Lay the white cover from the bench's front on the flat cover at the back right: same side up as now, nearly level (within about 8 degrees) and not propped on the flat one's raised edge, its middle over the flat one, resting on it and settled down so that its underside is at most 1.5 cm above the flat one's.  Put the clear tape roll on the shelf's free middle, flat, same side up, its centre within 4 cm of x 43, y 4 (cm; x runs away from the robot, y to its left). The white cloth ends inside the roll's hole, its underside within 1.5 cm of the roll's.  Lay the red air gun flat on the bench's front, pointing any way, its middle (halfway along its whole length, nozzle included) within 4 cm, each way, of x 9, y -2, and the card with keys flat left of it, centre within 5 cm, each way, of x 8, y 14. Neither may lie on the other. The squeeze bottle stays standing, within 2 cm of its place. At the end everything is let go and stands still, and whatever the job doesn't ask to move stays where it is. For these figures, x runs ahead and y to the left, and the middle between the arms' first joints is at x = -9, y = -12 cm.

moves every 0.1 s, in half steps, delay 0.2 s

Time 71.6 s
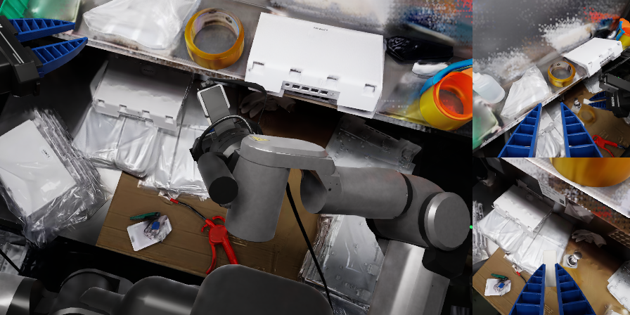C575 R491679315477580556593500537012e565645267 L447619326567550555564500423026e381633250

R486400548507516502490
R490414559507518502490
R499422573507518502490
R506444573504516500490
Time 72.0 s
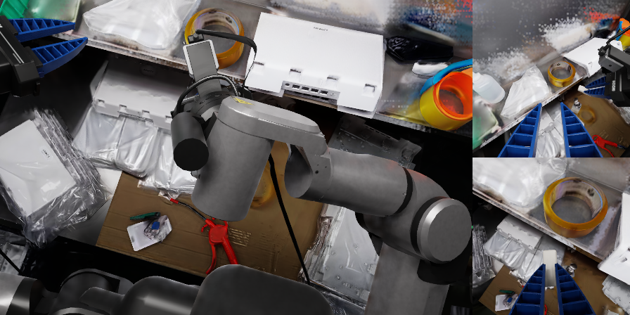C575 R488658325483576563597500526012e556629265 L447619326567550555564500423026e381633250

R505462566503516501490
R504478545501510502490
R503504544498504501490
R505526554
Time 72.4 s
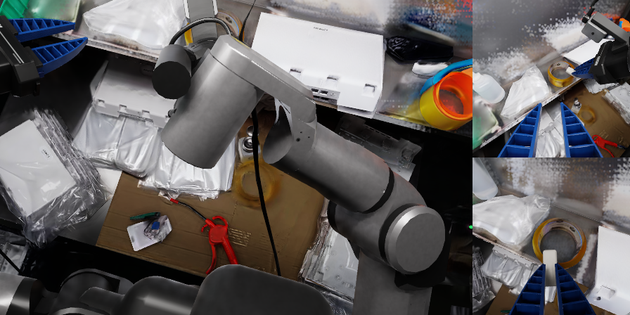C575 R489648338489574566599500516012e545624263 L447619326567550555564500423026e381633250

R504524535
R505524526496502500490
R503528531
R503530531
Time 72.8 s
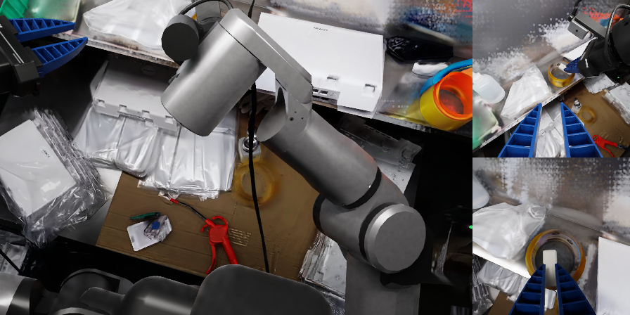C575 R490650347490575565599500515012e540625263 L447619326567550555564500423026e381633250

R503528518
R501528508
R500524504
R502518506
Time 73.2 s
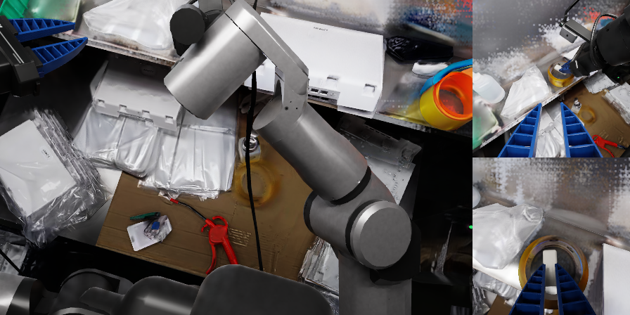C575 R491656351490576565599500514012e538627264 L447619326567550555564500423026e381633250

R502514506e496514506
R502514506e496514506
R494518500
R496514501
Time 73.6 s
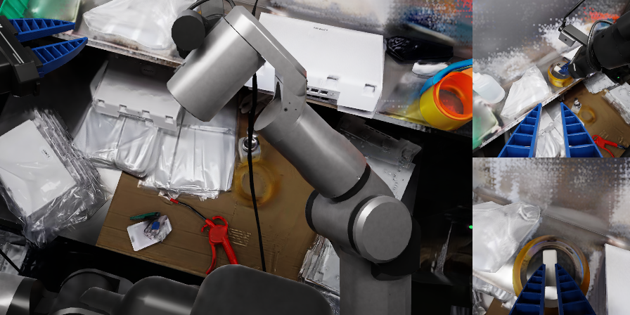C575 R492658352491575565599499514012e539629265 L447619326567550555564500423026e381633250

R496512501
R499510503
R499506503
hold
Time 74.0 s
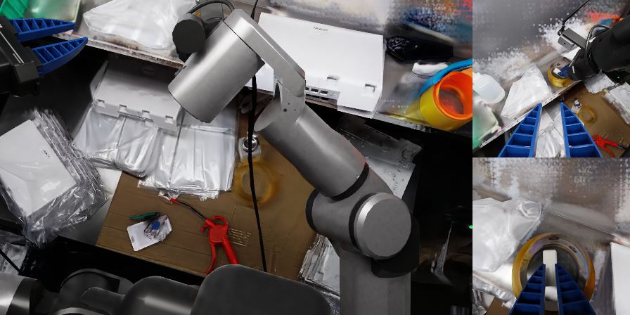C575 R491661352491576565599500514012e539631265 L447619326567550555564500423026e381633250

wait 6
R500500500498500501514
R500500500498500501513
R499498498500500500510
R497498497
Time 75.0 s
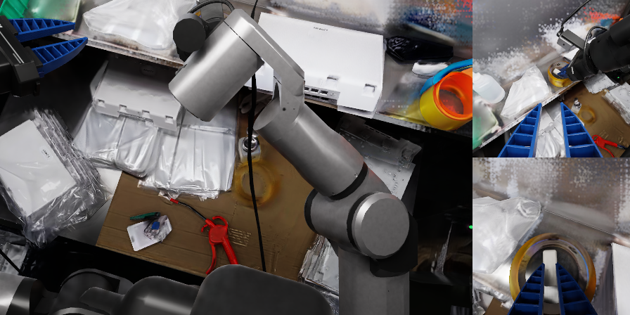C575 R491662353491576564599500514018e539631266 L447619326567550555564500423026e381633250

hold
hold
hold
R502472476
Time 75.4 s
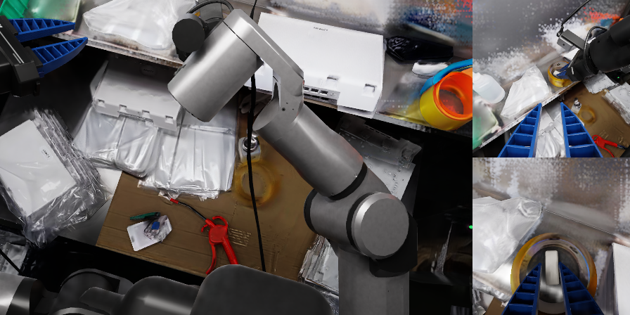C575 R491661353491576564599500514024e539631265 L447619326567550555564500423026e381633250

R504446454
R496430444509498501500
R489434442513498501500
R484438440516498503500
R481438439518498504500
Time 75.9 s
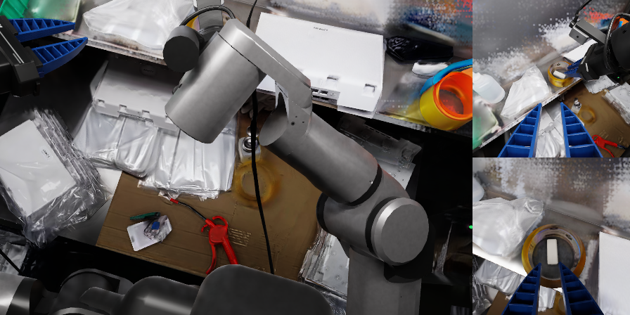C575 R491652343491574566599500514024e543627264 L447619326567550555564500423026e381633250

R489462464513498500500
R496486489
hold
hold
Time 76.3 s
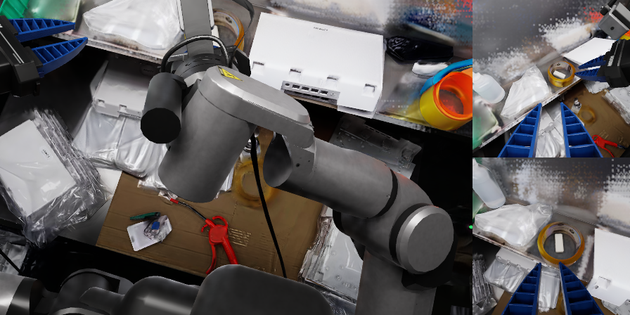C575 R488643334490568573599500514024e548624263 L447619326567550555564500423026e381633250

hold
hold
hold
hold
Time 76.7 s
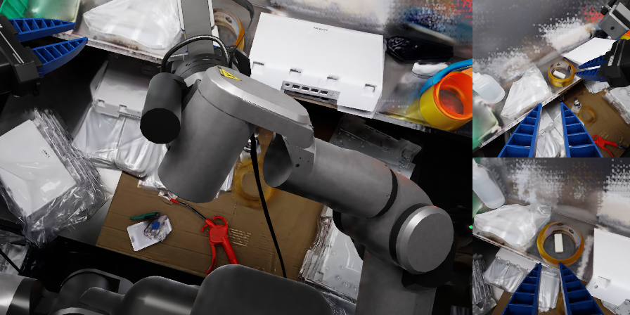C575 R488643334490568573599500514024e548623263 L447619326567550555564500423026e381633250

hold
hold
hold
hold
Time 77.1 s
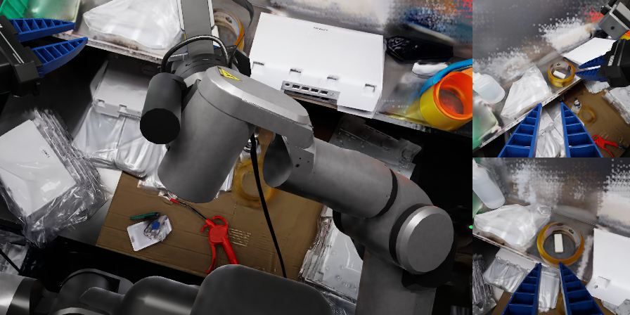C575 R488643334490568573599500514024e548623263 L447619326567550555564500423026e381633250

hold
hold
hold
hold
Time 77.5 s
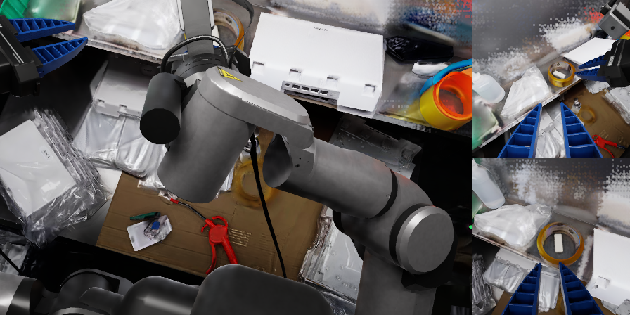C575 R488643334490568573599499514024e548623263 L447619326567550555564500423026e381633250

done
